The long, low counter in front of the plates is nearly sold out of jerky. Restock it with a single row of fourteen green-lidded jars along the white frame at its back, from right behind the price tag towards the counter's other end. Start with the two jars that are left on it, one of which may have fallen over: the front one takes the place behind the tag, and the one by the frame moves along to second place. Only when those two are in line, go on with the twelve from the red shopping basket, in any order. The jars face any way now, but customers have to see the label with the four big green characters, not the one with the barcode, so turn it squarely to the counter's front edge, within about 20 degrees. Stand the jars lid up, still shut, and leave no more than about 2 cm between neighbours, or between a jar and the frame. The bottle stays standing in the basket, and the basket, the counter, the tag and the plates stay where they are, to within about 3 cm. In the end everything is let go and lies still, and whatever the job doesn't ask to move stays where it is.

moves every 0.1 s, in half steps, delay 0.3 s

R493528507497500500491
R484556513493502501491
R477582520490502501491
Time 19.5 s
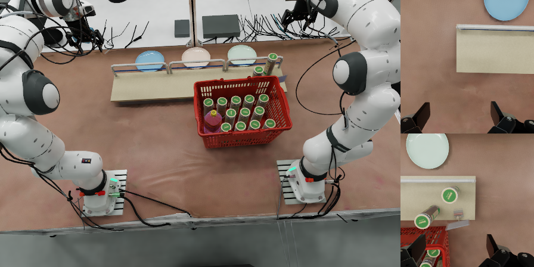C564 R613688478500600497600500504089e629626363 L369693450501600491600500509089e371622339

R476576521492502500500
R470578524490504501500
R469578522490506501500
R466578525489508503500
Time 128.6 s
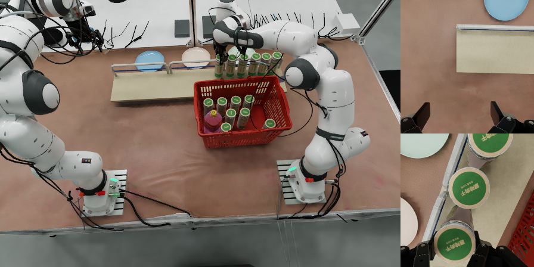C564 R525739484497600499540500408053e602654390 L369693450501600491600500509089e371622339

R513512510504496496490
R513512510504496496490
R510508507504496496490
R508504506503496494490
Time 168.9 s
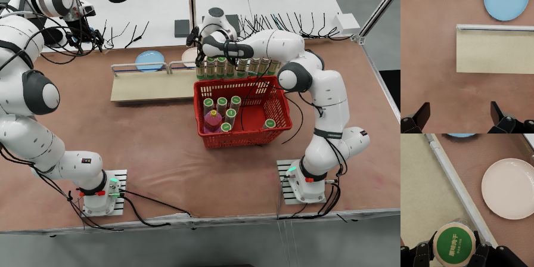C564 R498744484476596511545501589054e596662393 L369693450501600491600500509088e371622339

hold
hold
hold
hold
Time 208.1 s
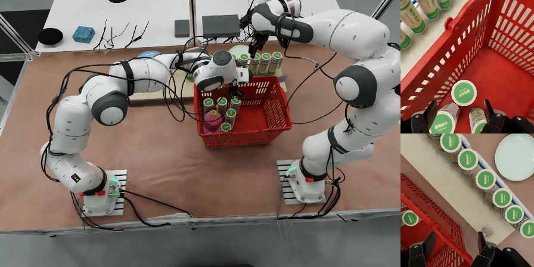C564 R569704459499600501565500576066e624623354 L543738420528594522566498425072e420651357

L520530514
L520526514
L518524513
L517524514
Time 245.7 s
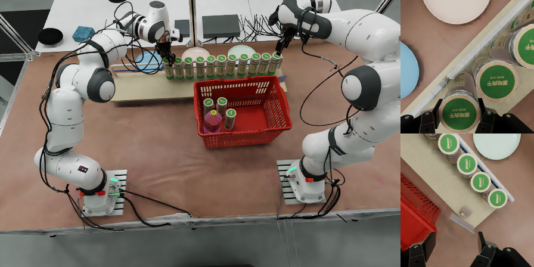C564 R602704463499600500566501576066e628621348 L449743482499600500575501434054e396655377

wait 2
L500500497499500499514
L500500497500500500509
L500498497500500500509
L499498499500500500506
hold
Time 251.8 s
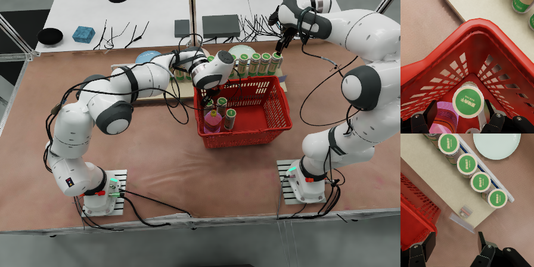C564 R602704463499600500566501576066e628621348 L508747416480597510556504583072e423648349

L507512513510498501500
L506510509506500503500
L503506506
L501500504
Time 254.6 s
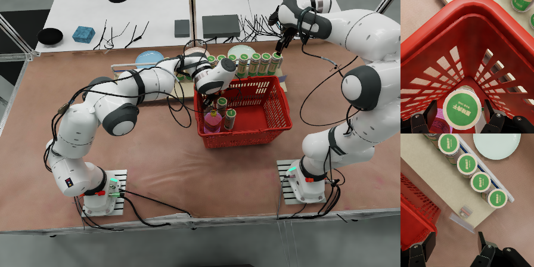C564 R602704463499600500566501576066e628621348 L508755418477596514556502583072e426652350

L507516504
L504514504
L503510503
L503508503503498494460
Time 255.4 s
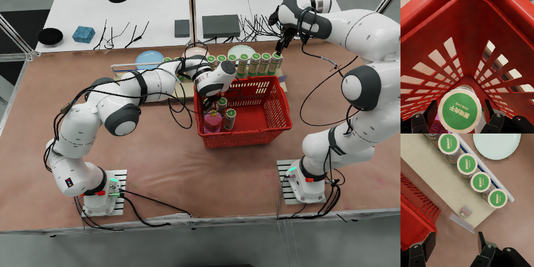C564 R602704463499600500566501576066e628621348 L509759418477596514556501583064e427653350

L499506501503498497460
L497506500501498499460
L497506500
L497506500
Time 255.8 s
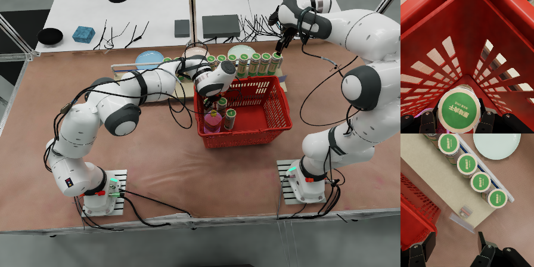C564 R602704463499600500566501576066e628621348 L509759419478596514556501583054e427653350

L497506500
L497506500
L497506500
L497506500
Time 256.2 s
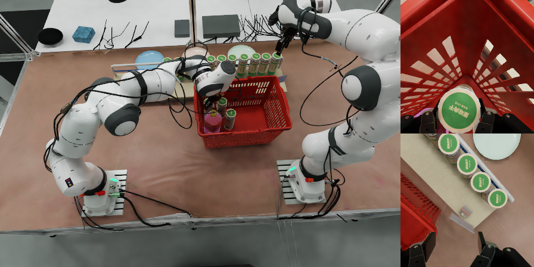C564 R602704463499600500566501576066e628621348 L509759419478597514556500583054e427653350

L497506500
L497506500
L497506500
L497506500
L497506500
L497506500
L497506500
L497506500
L497506500
L497506500
L497506500
L497490500
L497474500
L497440500500504500490
L496406499500506500490
L494360500500514500490
L492326497499524501490
L490354496497522503490
L490352493497526503490
L490352493496532504490
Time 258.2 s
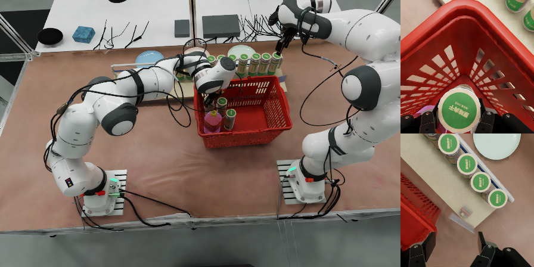C564 R602704463499600500566501576066e628621348 L510753420480597516556498583054e425651349

L493340493496538504490
L494324494497540506490
L487316499497540506490
L482316501496540504490
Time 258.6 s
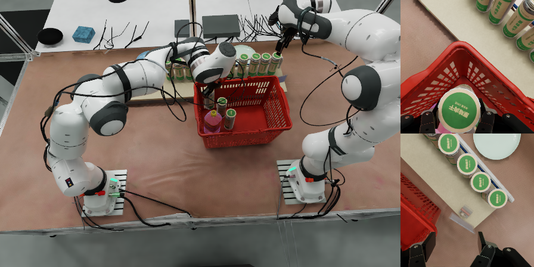C564 R602704463499600500566501576066e628621348 L510730420483597519566497575054e420643346

L463334511496540504490
L448350521497538503490
L432384528496534504490
L422408529496532504490
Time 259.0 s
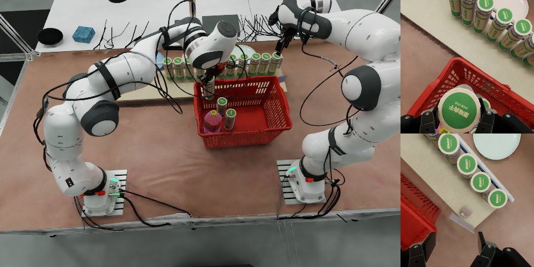C564 R602704463499600500566501576066e628621348 L509709420485596522577498564054e417640344

L426430522496528504490
L422452521496528504490
L415466519494528503490
L411474521494528503490
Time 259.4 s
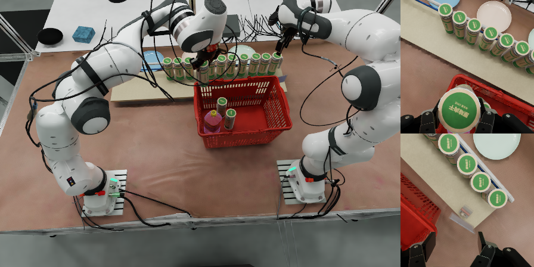C564 R602704463499600500566501576066e628621348 L501690427489596524586498550054e411635343

L425478512496524501490
L425484512494524500490
L425490512496526499490
L419496518494528497490
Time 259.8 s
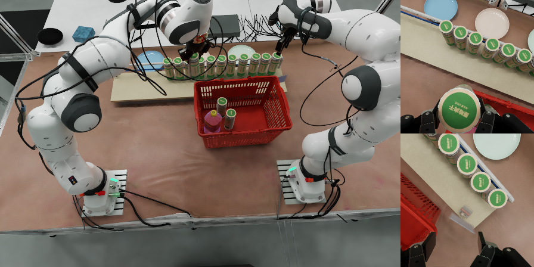C564 R602704463499600500566501576066e628621348 L489687434489596525591500541054e405631342

L435496508494524497490
L432502508494524497490
L432506511493524496490
L428510515493528496490
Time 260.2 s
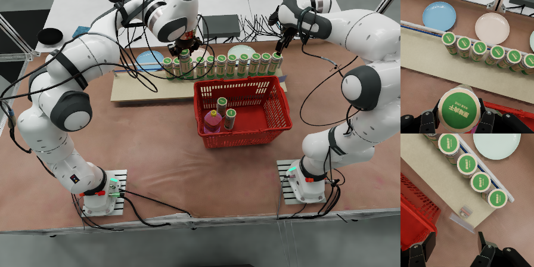C564 R602704463499600500566501576066e628621348 L479688440490596527595500532054e399628341

L439506510493522496490
L438510514493524496490
L441514514493524496490
L436520518493528496490
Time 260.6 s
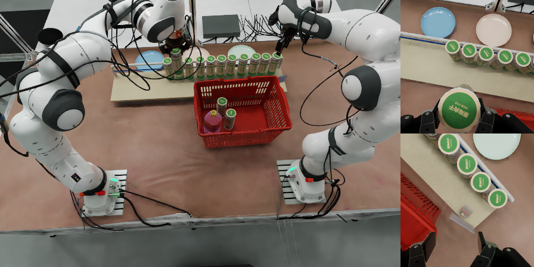C564 R602704463499600500566501576066e628621348 L469691446492596527597501523054e394626339

L450512510496522496490
L450514512496522496490
L450518515496524496490
L446524520494528494490
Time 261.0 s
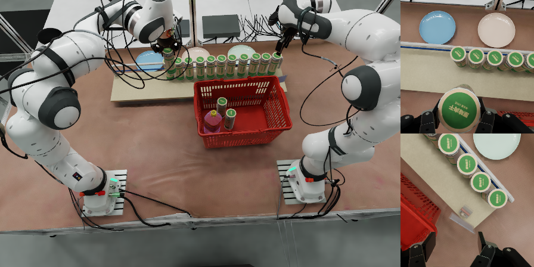C564 R602704463499600500566501576066e628621348 L460695451494596527599502515054e391625339

L456514513494522494490
L456520515494522494490
L459524518496524496490
L457532525497526494490
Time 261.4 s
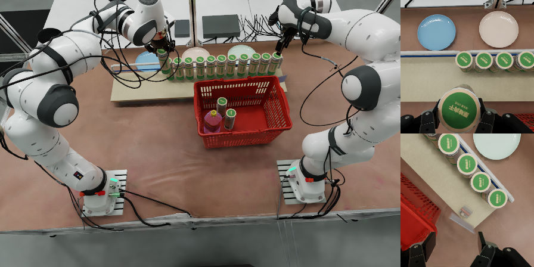C564 R602704463499600500566501576066e628621348 L451703457496596527600502505054e388625340

L467524518497522494490
L470532524494522494490
L473538530496524496490
L472548539496526496490
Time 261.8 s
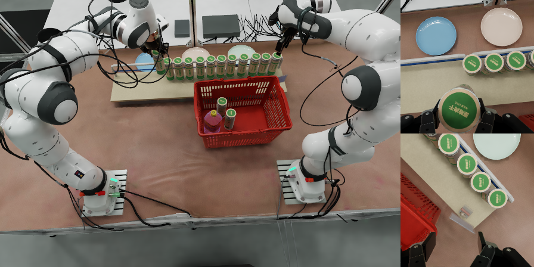C564 R602704463499600500566501576066e628621348 L443709461499596527600502495054e387625341

L479540535496522496490
L481548538496522496490
L487552541497522494490
L487558544497524494490
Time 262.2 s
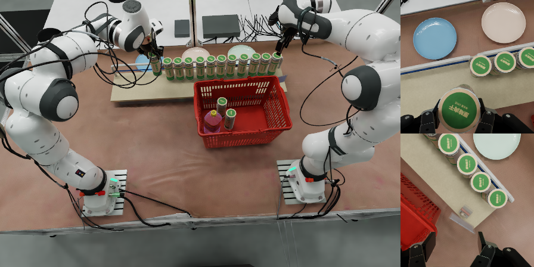C564 R602704463499600500566501576066e628621348 L436717465501596527599503486054e386625343

L491546537497520494490
L497550537497518494490
L507548535497516494490
L513544535497514494490
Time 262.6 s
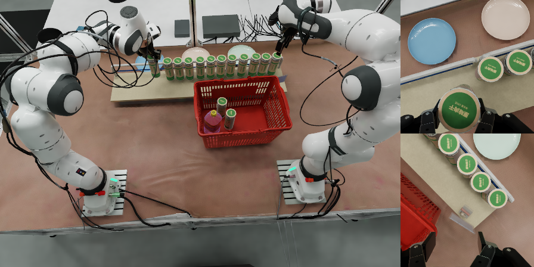C564 R602704463499600500566501576066e628621348 L432727471504597526597502477054e387628348

L515540533499514496490
L515530533499512496490
L517512528497510494490
L520504526497508494490
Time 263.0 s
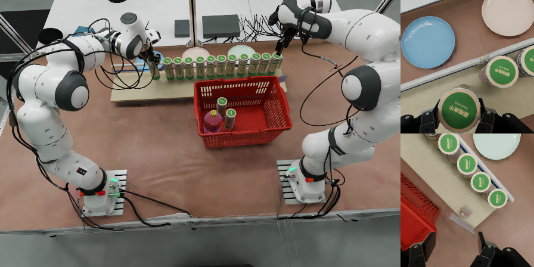C564 R602704463499600500566501576066e628621348 L429736474505597525596502472054e388631354

L521498524497506494490
L523498523497506494490
L523500523499506493490
L521498521499506493490
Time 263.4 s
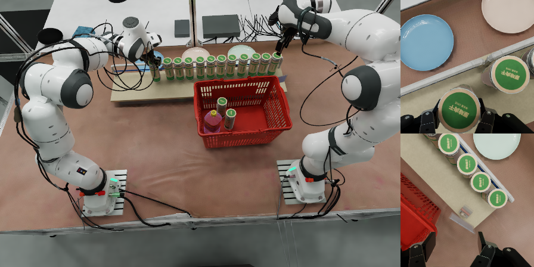C564 R602704463499600500566501576066e628621348 L429742476505597525595503470054e389633357

L521498521499506493490
L520498520499506496490
L520496520499506496490
L520494520499506496490
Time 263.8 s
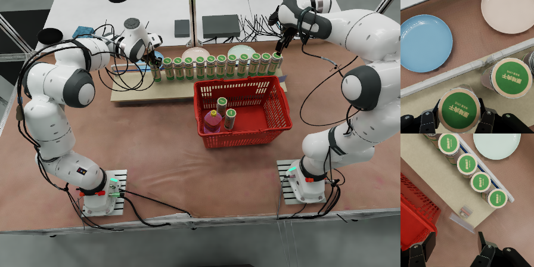C564 R602704463499600500566501576066e628621348 L430744477506597525595502470054e389634359

L518492518499506496490
L520492517497506494490
L518492516497506494490
L518492516497506494490
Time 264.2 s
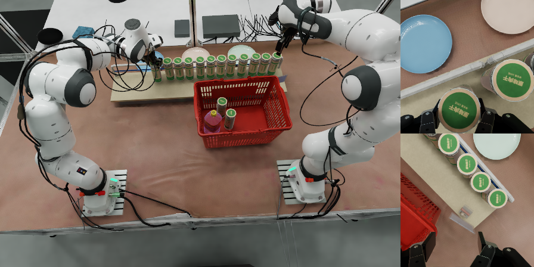C564 R602704463499600500566501576066e628621348 L430745478506597525595502470054e390635359

L517492514497506494490
L517492514497506494490
L514492514
L508492509
L504494501
L501494499
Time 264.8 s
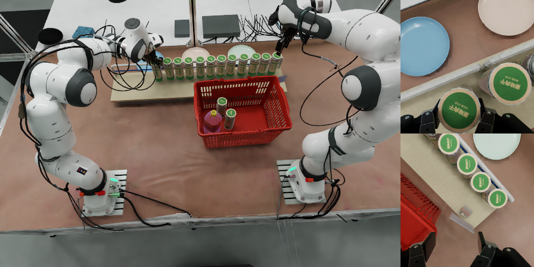C564 R602704463499600500566501576066e628621348 L432745479508597525595500468054e390636360

L499496496
L497498494
L497500494
L499500496
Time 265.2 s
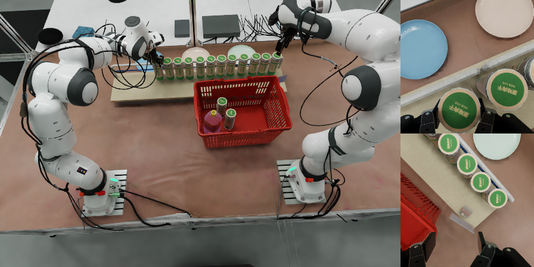C564 R602704463499600500566501576066e628621348 L433745481509597524594499467054e390637361

L499500496
L499500496
L499500496
L499500496
L499500496
L499500496500498500514
L499500496500498500505
L499498496500498500505
L499498496
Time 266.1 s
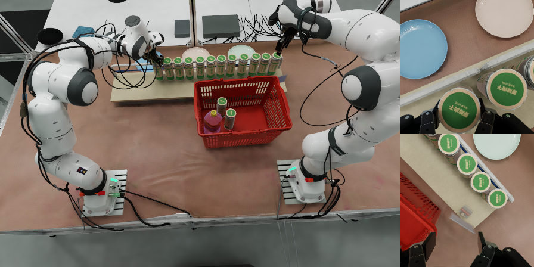C564 R602704463499600500566501576066e628621348 L433744481509597524594499467054e390637361

L499498496
L499498496
L499498496
hold
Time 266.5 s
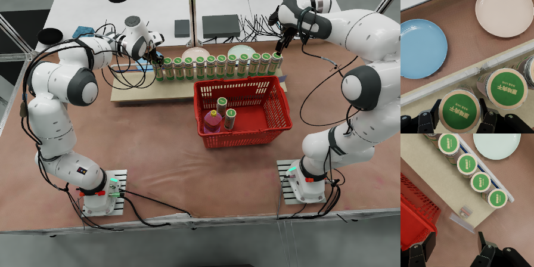C564 R602704463499600500566501576066e628621348 L433745481509597524594499467058e390637361

hold
hold
hold
L501476501
L501452501
